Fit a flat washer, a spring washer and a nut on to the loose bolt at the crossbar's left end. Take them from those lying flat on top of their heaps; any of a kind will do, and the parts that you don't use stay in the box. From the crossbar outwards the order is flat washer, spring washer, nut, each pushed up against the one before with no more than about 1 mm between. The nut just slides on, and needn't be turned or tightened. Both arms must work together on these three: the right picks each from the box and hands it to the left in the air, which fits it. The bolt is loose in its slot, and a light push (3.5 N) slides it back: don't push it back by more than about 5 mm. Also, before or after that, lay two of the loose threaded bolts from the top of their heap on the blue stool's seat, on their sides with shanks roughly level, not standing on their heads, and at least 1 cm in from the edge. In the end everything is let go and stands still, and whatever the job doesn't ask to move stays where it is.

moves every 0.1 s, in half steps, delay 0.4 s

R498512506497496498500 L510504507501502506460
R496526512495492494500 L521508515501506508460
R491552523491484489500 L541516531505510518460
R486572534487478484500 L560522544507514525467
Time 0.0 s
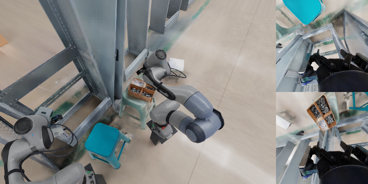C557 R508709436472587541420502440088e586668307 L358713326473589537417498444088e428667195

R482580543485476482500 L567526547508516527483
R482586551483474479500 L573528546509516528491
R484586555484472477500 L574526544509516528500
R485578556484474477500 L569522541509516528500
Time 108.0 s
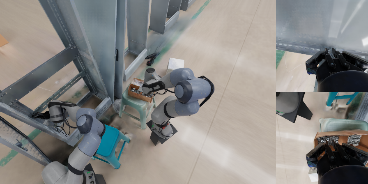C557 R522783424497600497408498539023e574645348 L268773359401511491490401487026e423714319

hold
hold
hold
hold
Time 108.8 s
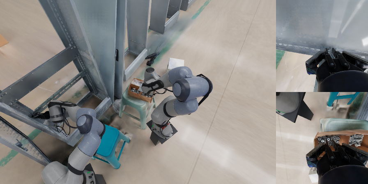C557 R522784425498600496408500539023e572644350 L268773359401511491490401487026e423714319

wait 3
R501504498
R501510498
R501516498
R502522497
R502526494
R503528492
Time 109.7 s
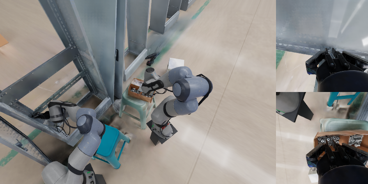C557 R522784425498600496408500538023e571644350 L268773359401511491490401487026e423714319

R501526491
R500524490
R500522490
R501520488
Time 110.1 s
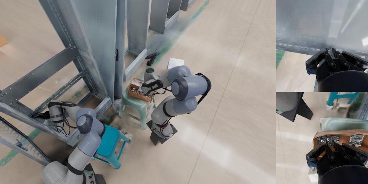C557 R522786425499600497408500538023e569643352 L268773359401511491490401487026e423714319

R501518488
R501516488
R499516487
R499514487
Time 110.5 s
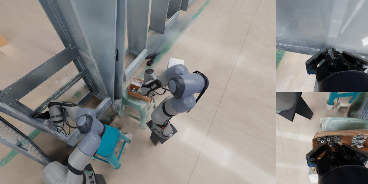C557 R522788426499600497408501538023e567643355 L268773359401511491490401487026e423714319

R499514487
R499514487
R499512487
R499510487e513502506
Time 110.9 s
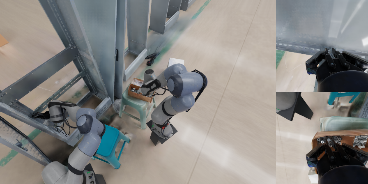C557 R522789426499600497408501538023e565642356 L268773359401511491490401487026e423714319

R499508487e515504503
R499506487
R500504490
R501504491
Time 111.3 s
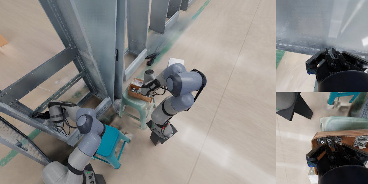C557 R522790426499600496408501538023e565642357 L268773359401511491490401487026e423714319

R501504491
R503504492
R503504492
R503504492
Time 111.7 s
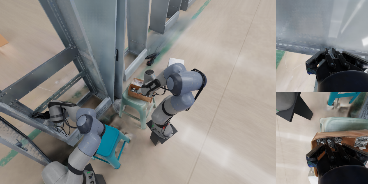C557 R522791425499600496408500538023e565642358 L268773359401511491490401487026e423714319

R501504491
R501504491
R501504491
R503502492
R503502492
R503502492
R502502494
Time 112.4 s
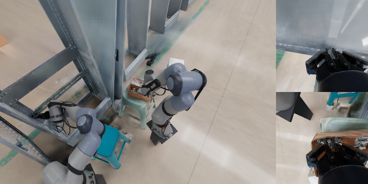C557 R522791425498600495408500539023e565642358 L268773359401511491490401487026e423714319

R502502494
R502502494
R502502494
R502500494
R502500494
hold
R500498497502500501477
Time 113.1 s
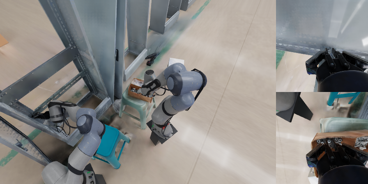C557 R522791425498600495408500539023e565642358 L268773359401511491490401487026e423714319

R498498499502500501477
R498496499502500501478
R500496497500500500488
R500496497500500500488
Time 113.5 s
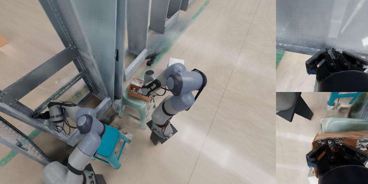C557 R522791424498600495407500538022e565642358 L268773359401511491490401487026e423714319

R500496497500500500488
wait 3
R500496497
R500496497
R500496497
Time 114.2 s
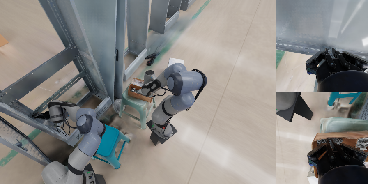C557 R522791424498600496407500537013e566643359 L268773359401511491490401487026e423714319

R500496497
R500496497
R500496497
R498496499
R497496498
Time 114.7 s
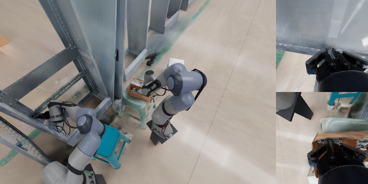C557 R522791424499600496407500537013e566643358 L268773359401511491490401487026e423714319

R497498500
hold
R497484500 L513500492
R497470500 L526500484
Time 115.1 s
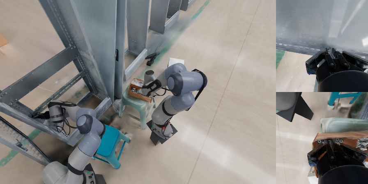C557 R522791424499600496407500538013e566643358 L268773359401511491490401487026e423714319

R498440503 L552492495
R497414508 L574484510
R498396513 L590476524
R489396512499502502490 L598468531
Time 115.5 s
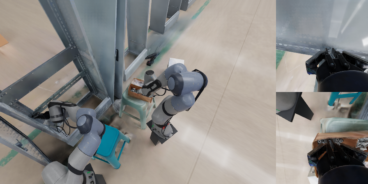C557 R522791424499600495407501538013e568643356 L269773358401511491490401487026e425714318

R478402507494504501490 L596468533
R467412502487504501490 L592470535502496497500
R464440502487504501490 L566480521502496494500
R446456497480504501490 L563482517502498494500
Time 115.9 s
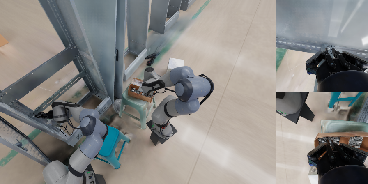C557 R522779423499600493407502537013e577646348 L279771362401509493492401487026e431712315

R432468492473504501490 L567482515502500494500
R420472488467504499490 L579478519503502495500
R435484499473502496490 L569482514
R435490506473502493490 L576480509503504495500
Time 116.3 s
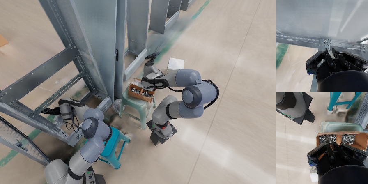C557 R520768423499599489408503539013e583649344 L291767368401510494491401486026e437706310

R431492505469504493490 L581478506503506495500
R423488502465506495490 L590476507505510493500e551464441
R435492509472504495490 L569476502505508496500e542470451
R432494511472502495490 L576476499505510496515
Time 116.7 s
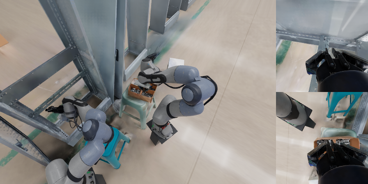C557 R512764419498597477408507539013e580647350 L301765372401512497489402485026e442701306

R427492507469500495490 L579480499506514495515
R417488503465500498490 L588482500509516491515
R430494510474500499490 L570486498507514493500
R426496512475500497490 L573486497509514491500
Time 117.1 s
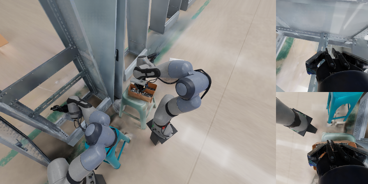C557 R505761416499593464410515540013e573644357 L312762374401513503487402484026e448698298

R419496507472500498490 L577488498509516491500
R411492501467500499490 L588486500511518491500
R423500509474498499490 L569488499510514492500
R420502513474500499490 L574486498509516494500
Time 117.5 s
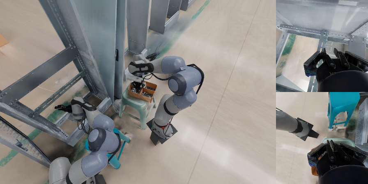C557 R498757414500587451411522540013e563643363 L324760375402515511484403484041e454696290

R415502509471500499490 L578486501510518492500e524474434
R406498505467502502490 L588484503510520492500
R419506512476500503490 L568486501507516493500
R416510512474500502490 L573486500507516493500
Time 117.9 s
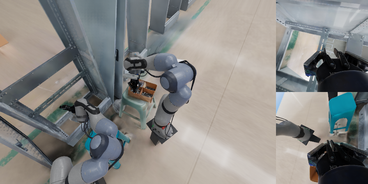C557 R490753412500580440412528537013e553642368 L335758375403517519480404482041e459693281

R412508507473500501490 L578490501509516491500
R403504503467502502490 L587488502509518491500
R415512509476500503490 L568492501507514493500
R411516509476500503490 L572490499507516493500
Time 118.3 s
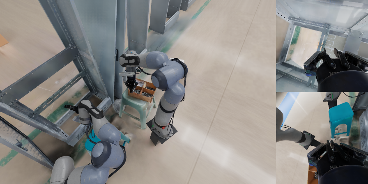C557 R483749410500571429413534534013e541643372 L346756376406518528476405482041e463692271

R407516504473500503490 L576490499509516491500
R400510501469502503490 L587488502509520491500
R415518506476502503490 L568490501507516493500e501482447
R414520508474504502490 L572490499507516493500e500482444
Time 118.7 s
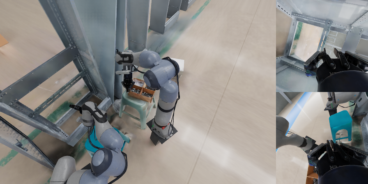C557 R476745408500561421414540531013e531646376 L358754377409520536472406481041e465690262

R408518506472506502490 L576490499507516493500
R398512502466506503490 L585488503509518491500
R414520508474506502490 L568490501507514493500
R412522507473506501490 L570490500507514493500
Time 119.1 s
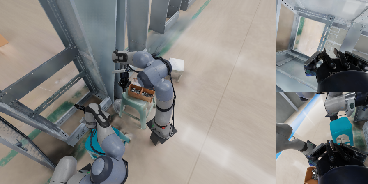C557 R468742405501551414414544526013e522649379 L369752378413521545468407481041e467689254

R407520504470508501490 L573492500509516491500
R398514499466508500490 L587490502509518491500
R413522505473506501490 L566492500507514493500
R414528494474506502490 L570490500507514493500
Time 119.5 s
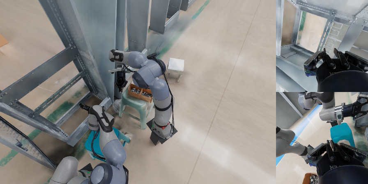C557 R460739404500539408414548521013e515654383 L381750379418521553465408481041e467688246

R413530478473508501490 L575490501509516491500
R408526465470508501490 L585488503509518491500
R422530472476508503490 L565490501507514493500
R438536481483506503490 L569488502507514493500
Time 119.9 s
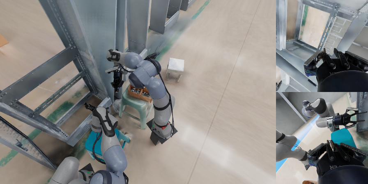C557 R453735401499527404415551515013e510658386 L392749379423521560461410482041e467688239

R450538484488508504490 L575488504507516493500
R454538485491508503490 L586486506509518491500
R458536487491508503490 L569486506507514493500
R458536490492510501490 L575484508509516494500e498510472
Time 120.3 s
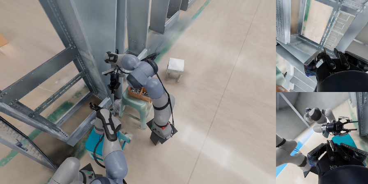C557 R446734395499518402416553511013e506661387 L404747380429522567457411483041e466688233

R461538493492510501490 L581482510509516494500e501514471
R462538495492510501490 L593480514512518494500
R462538495492510504490 L573478514511514498500
R462538495492510504490 L569476524510512500500
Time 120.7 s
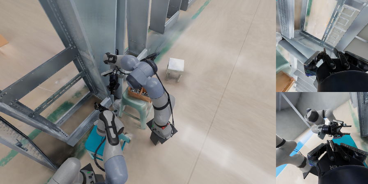C557 R445734394499517401416553510013e506661387 L414746379436523573453413486041e465687228

R462538495492510504490 L561476531510510500500
R462538495492510504490 L558476536510510500500
R462538495492510504490 L554478535510508500500
R465538498493508503490 L545482534510506500500
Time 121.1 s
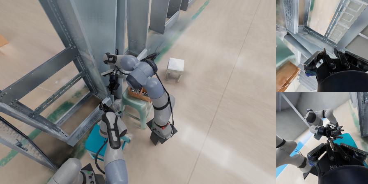C557 R445734394499517401416553510013e506661387 L426745380442524578448415488041e464688224

R476532500496506502490 L538486534509506501500
R485518504 L527490528509504501500
R490506508 L521492529506502502500
R491498509 L517494531506500502500
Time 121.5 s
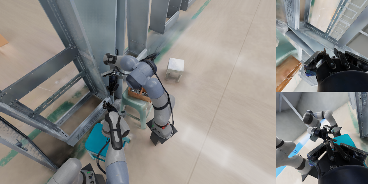C557 R442737393496514401416553511013e505662387 L433743382446524581447416489041e464688224

R493496510 L519494533506500502500
R493496510 L518494534506500502500
R494496508 L518494534506500502500
R495496507 L514496529506498502500
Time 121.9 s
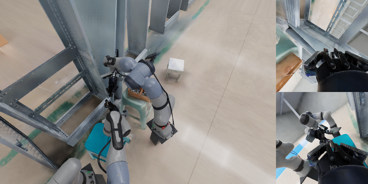C557 R441739392496513401417554510013e503664388 L436742384448523582446417489041e465688225

R496498502 L513496524505498503500
L509496519505498503500
L507496517505498503500
L506496516505498503500
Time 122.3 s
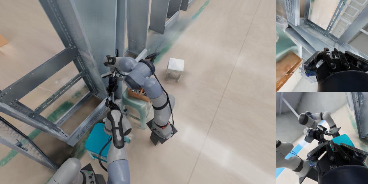C557 R441739393495513401416553512013e503664388 L437742387448523583446417489041e465689226

L506496516505498503500
L506496516505498503500
L504496515505498503500
L504496515505498503500
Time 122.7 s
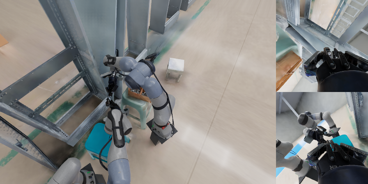C557 R440739393495513401416552512013e503664388 L438742387449523583445417489041e465689227

L504494515505498503500
L504494512505498503500
L503494509505498503500
L503494509505498503500
L501494508505498503500
L501494508505498503500
L501494508505498503500
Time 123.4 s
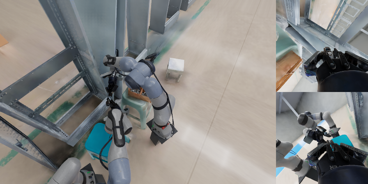C557 R440739393495513401416552512013e503664388 L438742388448523583446417489041e466689228

L501494508505498503500
L501494508505498503500
L501494508
L503496507
L502498504
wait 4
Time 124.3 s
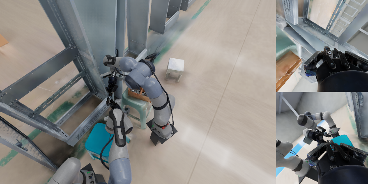C557 R440739393495513401416552512013e503664388 L439741389448520583447416487041e466690228

hold
hold
hold
R501500498
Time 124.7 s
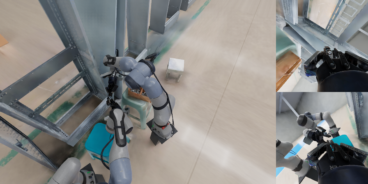C557 R440739393495513401416552512013e503664388 L439741389447520583447416487041e467691229

R501500496
R501502491
R502502487
R503504485
R504504483
R505504482
R507504480
R507504480
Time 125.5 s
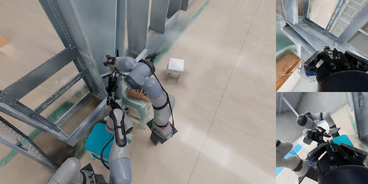C557 R440739393495513401415552511013e503664388 L439741389447520583447416487041e467691229

R509502480
R508502481
R508500481
R507500483
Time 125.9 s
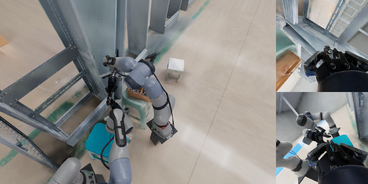C557 R440740392495513401415552511013e503664388 L439741389447520583447416487041e467691229

R509500484
R509500484
R509500484
R509500484
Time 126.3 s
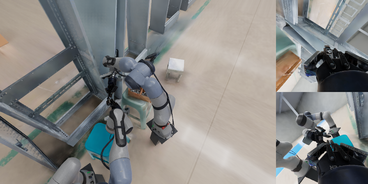C557 R440740391495513401415552511013e503664388 L439741389447520583447416487041e467691229

R509500484
R508500486
R506498492
R505498496
hold
R502502504
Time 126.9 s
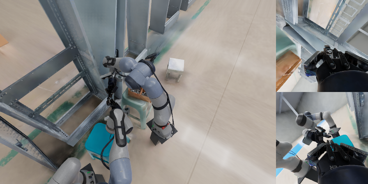C557 R440740390495513401415552511013e503663387 L439741389448520583447416487041e467691228

R501502506
R501504506
R501504506
R501502506
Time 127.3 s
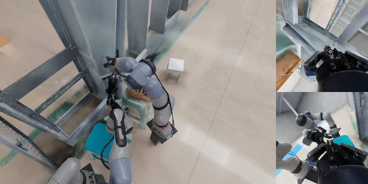C557 R440739389495513401415552511013e504662387 L439741389448520583447416487041e467691228

R501502506
R501502506
R501502506
R501502506
R501502506
R501502506
R499502504
hold
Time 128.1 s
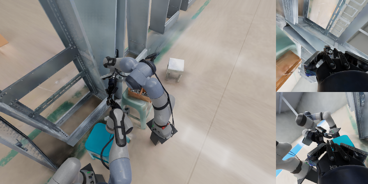C557 R441740389494513401415552512013e504662387 L439741389448520583447416487041e466690229

hold
hold
hold
hold
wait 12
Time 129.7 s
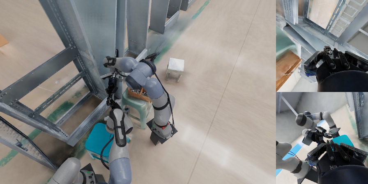C557 R440740389494514401415552512012e504662387 L439741389448520583447416487041e466690228

hold
hold
hold
hold
hold
